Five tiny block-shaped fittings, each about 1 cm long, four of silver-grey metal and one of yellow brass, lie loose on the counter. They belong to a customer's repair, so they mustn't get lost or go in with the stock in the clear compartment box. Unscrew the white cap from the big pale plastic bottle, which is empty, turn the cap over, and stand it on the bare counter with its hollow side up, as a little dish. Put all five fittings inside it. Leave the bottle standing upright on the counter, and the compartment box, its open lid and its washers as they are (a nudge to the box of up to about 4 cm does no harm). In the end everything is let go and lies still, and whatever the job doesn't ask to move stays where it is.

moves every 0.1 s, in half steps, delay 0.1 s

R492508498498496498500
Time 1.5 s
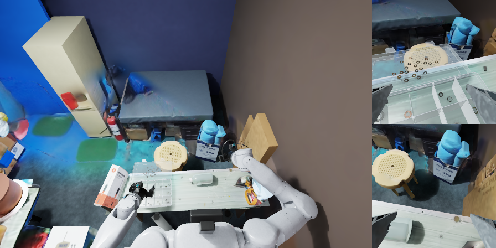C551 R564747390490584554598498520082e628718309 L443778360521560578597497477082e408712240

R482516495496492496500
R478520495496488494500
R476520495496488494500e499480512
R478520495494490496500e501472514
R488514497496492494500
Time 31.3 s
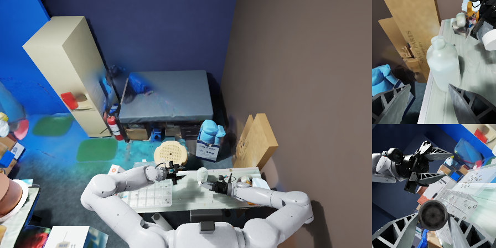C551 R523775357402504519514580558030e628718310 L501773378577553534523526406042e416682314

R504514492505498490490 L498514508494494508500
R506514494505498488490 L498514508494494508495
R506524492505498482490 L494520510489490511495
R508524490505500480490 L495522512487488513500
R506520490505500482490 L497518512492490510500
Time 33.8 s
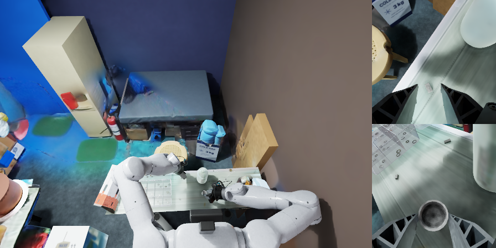C551 R531800351434571524559530575030e631710308 L496797384525595519560500420025e442679334

R498508496505498488490 L496508506494492510500
R498508496505496484490 L500510502490490509500
R498508496505496482490 L502510502489490511500
R494506496505498482490 L502510504489490511500
R496506496505498482490 L502510504489490511500e543502514
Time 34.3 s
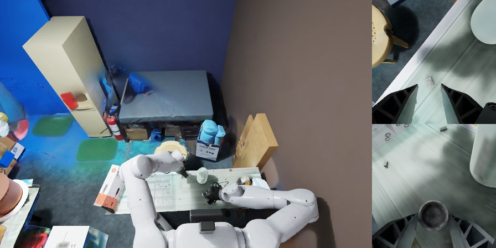C551 R532804351447580527562515577030e629711311 L495800384512599510567499426025e451680337

R494506496507496478490 L502508504487488515500e557504515
R496506498509496474490 L496510502483486519500
R492502496507496480490 L498508504487488515500
R490498495502496492490 L500506504496496508500
R492498498 Le520494501
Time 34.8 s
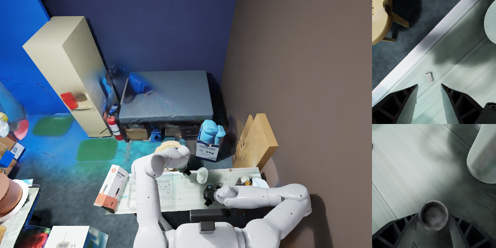C551 R533805351461586531562500578030e626712316 L495801384501600500574499433025e461682340

Le514492501
L496498504
hold
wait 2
R502508500 L498512502500494500500
R502516500 L498524500500490500500
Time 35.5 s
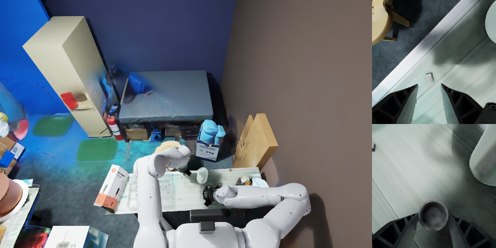C551 R532805351460586531561500579030e625712317 L495802385500600500575500433025e463682340

R502520498 L498532494500488500500
R502522494 L498532494500488500500e524510505
R504522494 L498532496498490500500e530510504
R502524494 L494530498500486502500
R502524496 L498532498500478500500
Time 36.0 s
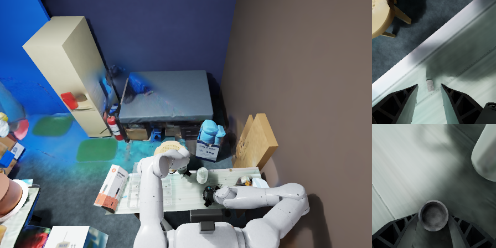C551 R532809351460586531562500579030e624714317 L494809385500600500582500442025e466685341

R500518496 L500522496498484500500
R502512496 L500514498500494500500
R500508498 L500510498e524498501
R502506498500500500516 L502506496498500500490e528496499
R502506498500500498516 L498504498498502502490
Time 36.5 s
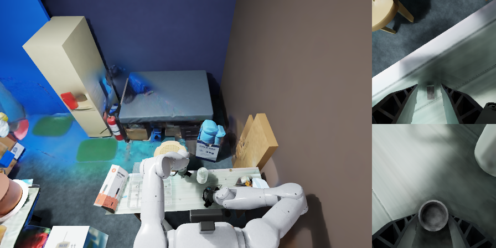C551 R532812351460586531561500579031e623715318 L494813385501600501587500450023e468688342

R502506496498500498512 L500504496500500500480
R500504496 L500504496500500500484
R502492498 L505498484498506500494
R504480496 L505492472498510500494e514476495
R504470496 L505486472500512500494e516468493
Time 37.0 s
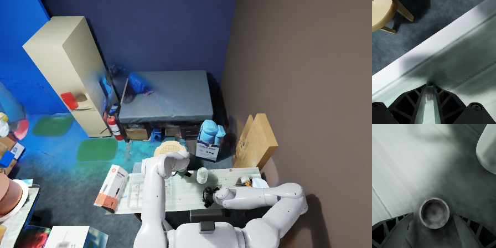C551 R532812350461587530561500579045e624715318 L494813383501600500585500448007e470687342

R506470498 L501484476500514502494
R506474500 L501486480500512500494
R514484509500496498500 L505492482500510500494
R519490515500490496500 L507496482502510500494
R527494523502488494500 L509498478502512500494
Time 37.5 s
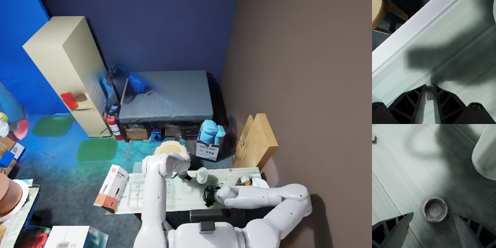C551 R534806350460587528559500581045e626711316 L495810377500600500579500439007e472681340

R529496523502488492500 L511498477500512500494
R529496523500488492500 L511498479500512500494
R517496515500494496500 L509498488500508500494
R519498517502494496492 L509498488500508500494e518490497
R523502515500488494492 L511498485500512500494e520488495
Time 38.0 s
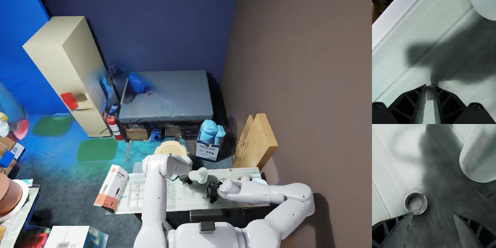C551 R539805354461589525550497587043e627708315 L498810372500600500574500432007e473679340

R529502521500488492495 L511498481500514500494
R529500523500488492500 L511498481502512500494
R525500519500488494500 L511500483502510500494
R523500521500488494494 L515500481500512500494
R523500519500486492494 L517498483500514500494
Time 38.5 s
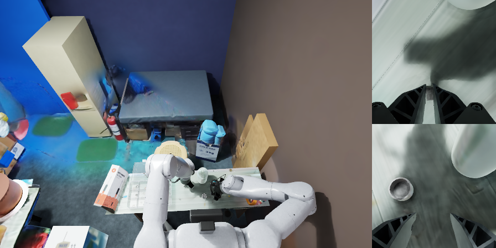C551 R545805358464591520539495592036e627705315 L500810368500600500566500425007e477677339

R525500521502484492500 L519498481500516500494
R525500521500484492500 L517498481500514500494
R519500517500490494500 L513498487500510500494
R517498519502490494495 L515498487500512500494
R521500515500484492495 L519500485500514498494
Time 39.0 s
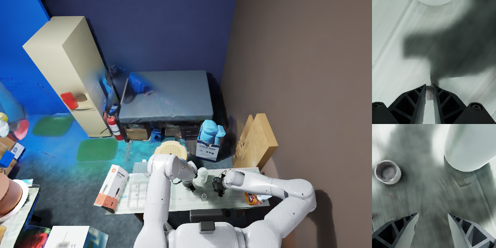C551 R550805362467593516526493596031e626702317 L503810364500600500557500418007e479676338

R523500521500484492500 L521500481500516498494
R521500523500484492500 L519498483500514500494
R523500521500482492495 L521498483500516500494
R523500521501482490495 L523500485500518500494
R525500521501482490500 L523500483500516500494e500502500
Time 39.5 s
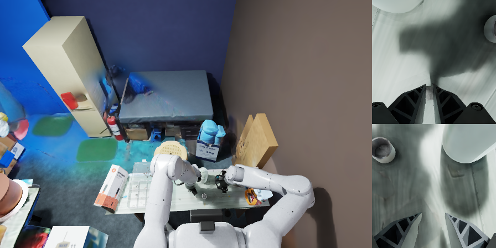C551 R555805367471595510510492599024e624699320 L508810359500600500545500411007e482675338

R517500517502484494500 L521498487502512500494e494502502
R521500517502484492500 L521500485500514498494
R523500517501480490500 L523500483500518498494
R523498521501478490500 L525500483500520500494
R515500515500488492500 L519500489500512500494
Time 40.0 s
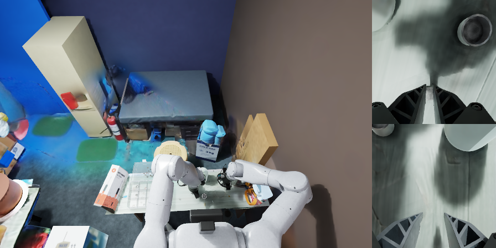C551 R561805371477597506492492599023e620696324 L513810356500600500532500405007e483675337

R515500515500486492500 L518498491500512500494e494506504
R521500515499478490500 L522498491500520500494e494508504
R521500519501478490500 L529500487498518498494
R519498519501478488500 L527498489500520498494
R521498517501474486500 L529494489500524498494
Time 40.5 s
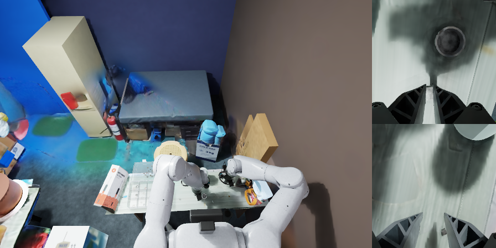C551 R566805375485599502473494596023e616693328 L518810353500600500515500401007e485676338

R517498517501478490500 L522494491500518500494
R513496511500482492500 L520492495500514500494e494504502
R513496511500482492500 L522488497500516500494e490504503
R511494511500482492500 L524488495500514498494
R510496508500486492500 L520490495500512498494
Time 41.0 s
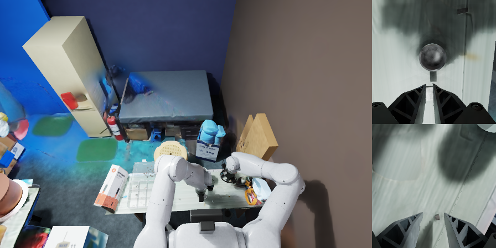C551 R570804378493600500455496589023e612691331 L524807352500600500500500400007e486676337

R506496506500490494500 L516490497500510498494
R506496504500492496500 L516490499500508498494
R506496504500494496500 L516490499500506500494e490504503
R506498504500494496500 L514490501502506500494e486506505
R504498504500494498500 L516492499
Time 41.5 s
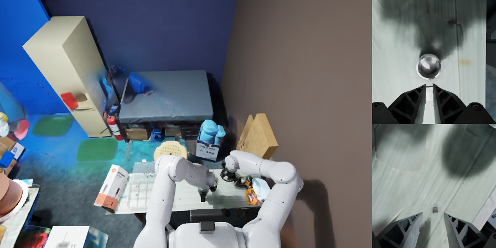C551 R571803379496600500449498586023e610690332 L526805351499600500493500400007e487676337

R506498502 L512494499500504498494
R506498502500496498500 L510494499
R506498502 L510492501500504500494
R504498504500496498500 L510492501
R504498504500496496500 L512494501500504500494e492504504
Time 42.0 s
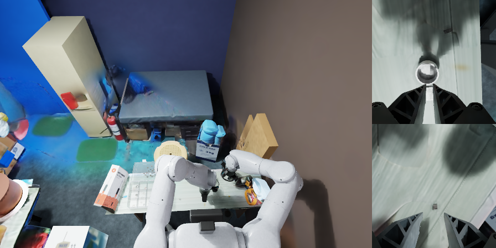C551 R572803379497600500446499584023e610689332 L529804351500600500491500400007e486676337

R504498502500496496500 L510494501e490506505
R504498502500496498500 L512494499500502498494
R506498502500496498500 L510494499500504498494
R506498502500496498500 L510494501
R504498502500496498500 L510492501500504500494
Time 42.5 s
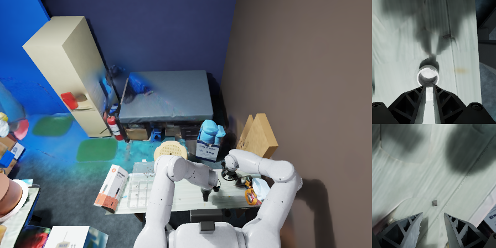C551 R572802380499600500443500582023e609688333 L531802351500600499488499401007e485676337

R504498502 L510494501
L506496500e492504504
Le490504503
hold
hold
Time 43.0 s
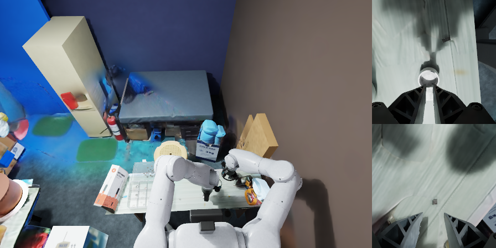C551 R573802380500600500442500581023e609688333 L532801351499600500487499401007e485677338

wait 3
R500512502 L500508500
R498524502 L500516500
R496532498 L498520502
R496534498 L496522502
R498532498 L496520502
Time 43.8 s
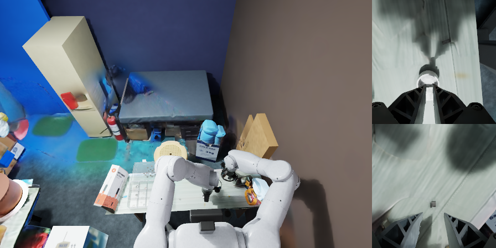C551 R573806381500600500442500581023e607691334 L532804351500600499487499401007e486679338

R498530498 L496518502
R498530498 L498518502
R500522496 L498514502
R500514496 L498506500502502500514
R500510498 L498502502502502500510
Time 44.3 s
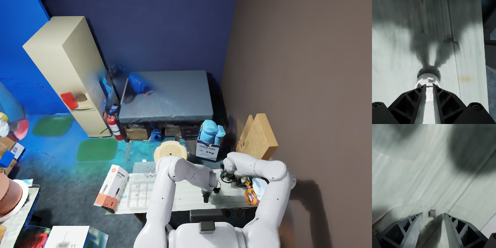C551 R572813381500600500442500581023e605694336 L532808351500600500486500401009e486681339

R498508500500498500489 L488496499500504500508
R498504498500498500489 L478488501500506500500
R498502498500500500494 L470484500500506502500
L470484500500506502500
L476486501
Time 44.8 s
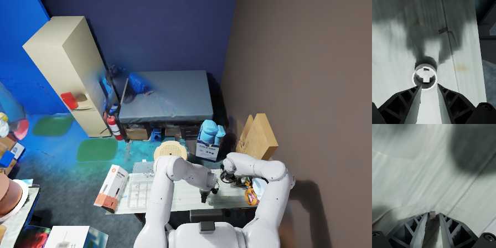C551 R572813381500600500441500581013e605695336 L528806350500600499481499402017e484678338

R498502498500500500487 L474492503502504500500
R500502498500500500487 L472496501502508500500
R500502498500500500495 L466498500500508500500
R500502498500500500495 L472498501500506500500
R490498492500506500495 L474498501500504502500
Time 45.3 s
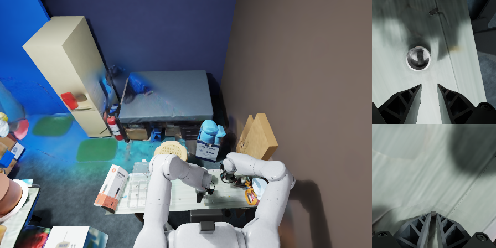C551 R572813381500600500441500581005e605695336 L522805350501600500476500403017e481675338

R483492485500512500495 L478500499500506502500
R475488483498512502495 L478500501
R477486487500514502495 L478500501500504500500
R477486487500514500495 L480500501500506500500
R481488489500510500495 L482500499
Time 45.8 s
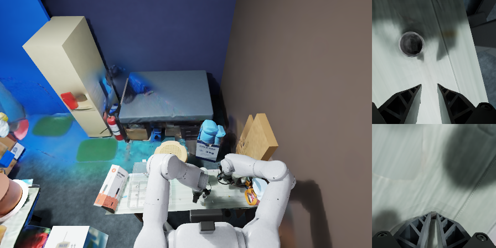C551 R568812377501600500450501587005e605694336 L518805349501600500471500404017e478673338

R481492489500512502495 L482498501500504502505
R477496485500514502495 L480498501502506502505
R475496483500516502495 L478500501502506500500
R473498481500516500495 L478500499500506500500
R477500485500514500495 L478500501500504502500
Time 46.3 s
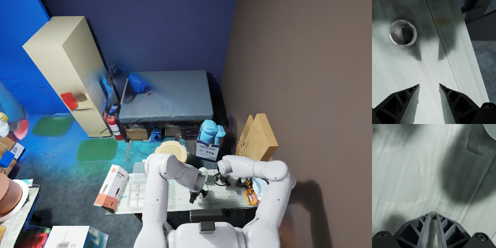C551 R563810374501600500462500592005e606694336 L513805349501600500467500406021e477672337

R475500483500514502495 L478500501500506502500
R473500483500516502495 L478500501500506500500
R473500481500516502495 L478498501500506500500
R475500483500516500495 L478498501500506500500
R481498485498512500495 L482500501
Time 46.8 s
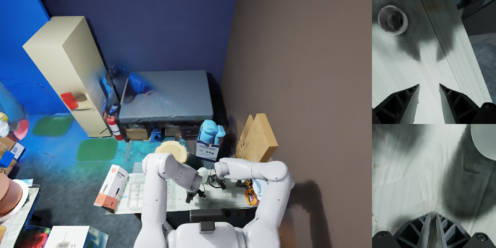C551 R557810369501600500476500597005e605695336 L509804348501600500461500408021e475671337

R479498485500512502495 L482500499500504502500
R475500485500518502495 L480500499502508502500
R475500481498518502495 L478498501502508500500
R475500481500518500495 L478498501500506500500
R475500481500520500495 L478498501500506502500
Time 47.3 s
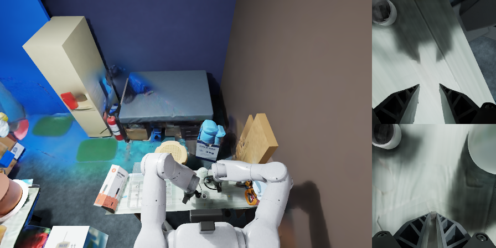C551 R552810366501600500490500600005e605698336 L505804348501600500456500410021e473669336

R473500479500520502495 L478500499500508502500
R475500481500520502495 L480500499500508500500
R479500483498518502495e492500506 L482500501500506500500
R479500483498518502495e488496507 L482498501500506500500
R479496487502520498495 L480496501500508502500
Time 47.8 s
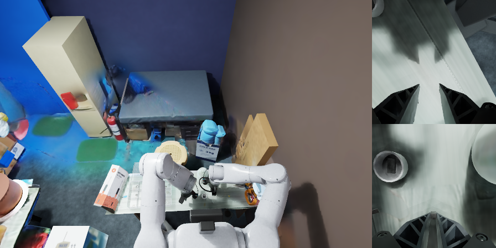C551 R545810361500600500511500599005e605702336 L500804348501600499449500414021e472668335

R475496483500522500495 L478496501500508502500
R481500483498514502495e494502504 L484498501502506500500
R483498485498516502495e492494506 L486496499502506500500
R482488491502520500495 L484494499500508502500
R479488489500522500495 L484494501500510502500
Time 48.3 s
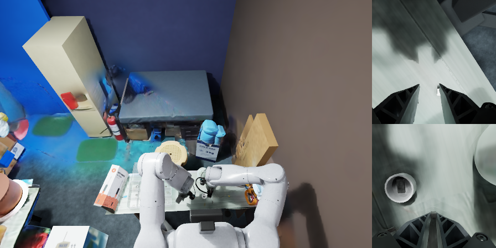C551 R541809358500600500527500596005e604703337 L497804347501600500444500417021e471666335

R487494489498514500495e488486507 L488496501
R488492493502506500495 L490496501e488498499
R488488495502506500495 L492496502e488498499
R484488491e484472509 L494496500500502500500
R486488491500506500495e477462513 L494496500
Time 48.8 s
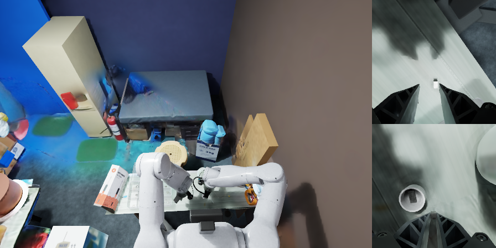C551 R537807354499600499538501592005e602701338 L495803347500600500440500420021e470665334

R492486498 L494496502500502500500
R492490498502502500495 L494498502
R492492496500504500495e480468507 L494498502500502500500
R490492495500504500495e471460511 L492498502
R494490502502502498495 L492498502
